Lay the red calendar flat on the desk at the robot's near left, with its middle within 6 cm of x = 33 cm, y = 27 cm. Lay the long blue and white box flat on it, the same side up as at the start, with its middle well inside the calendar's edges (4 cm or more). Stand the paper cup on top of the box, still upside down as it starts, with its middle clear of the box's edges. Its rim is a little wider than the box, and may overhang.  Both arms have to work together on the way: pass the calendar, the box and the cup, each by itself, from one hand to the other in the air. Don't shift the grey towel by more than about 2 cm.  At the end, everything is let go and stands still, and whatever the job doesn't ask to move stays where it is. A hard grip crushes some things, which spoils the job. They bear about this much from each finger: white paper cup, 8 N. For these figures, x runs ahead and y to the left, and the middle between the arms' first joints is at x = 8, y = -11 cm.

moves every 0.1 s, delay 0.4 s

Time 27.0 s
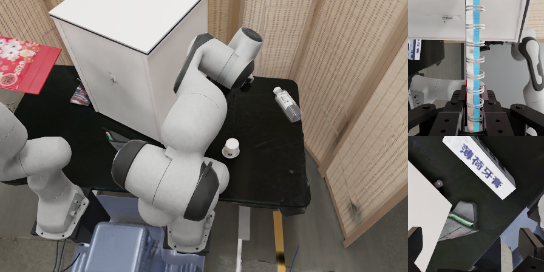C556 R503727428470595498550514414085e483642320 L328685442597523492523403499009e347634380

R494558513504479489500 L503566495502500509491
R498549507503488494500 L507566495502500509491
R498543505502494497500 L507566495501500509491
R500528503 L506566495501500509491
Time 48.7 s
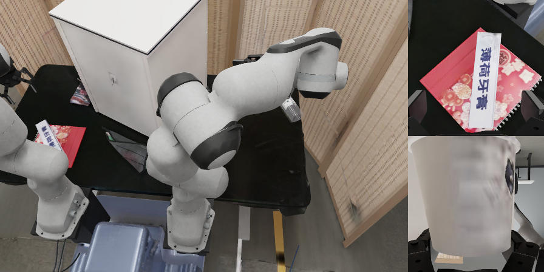C556 R520676437406521528471500404051e496634346 L325735454543580458427504432085e352634387

R477444502499495500500 L525438486492486488500
R476445501500495500500 L525438486492486487500
R469455504500495500500 L525439486491486487500
R461464506500495500500 L525440487491487488500
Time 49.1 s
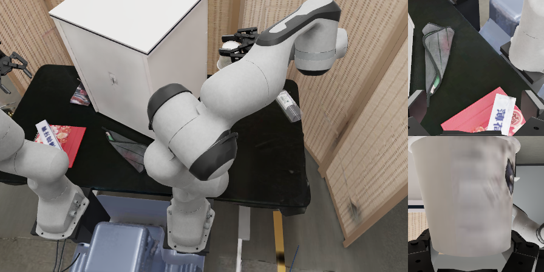C556 R511653438404520521479500402051e494634341 L335709447565565459442506418085e349633377

R450477509500495500500 L529442489492488488500
R445483510500496500500 L532444491493488488500
R442489510500497500500 L541454499494490488500
R443490510500498500500 L548459504496492489500
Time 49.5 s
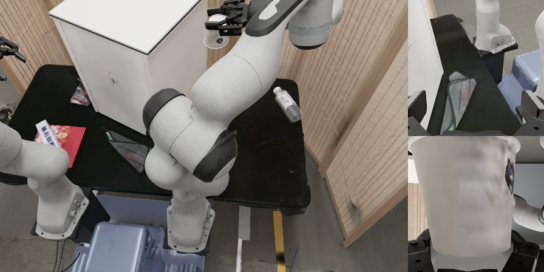C556 R500635438403521514486500401051e493635339 L344687442581549466459504409085e347634366

R445493509 L557467511497494489500
R446496508500499501500 L560470513498494489500
R448499507 L559471513498494489500
R449500507 L559470513498494490500
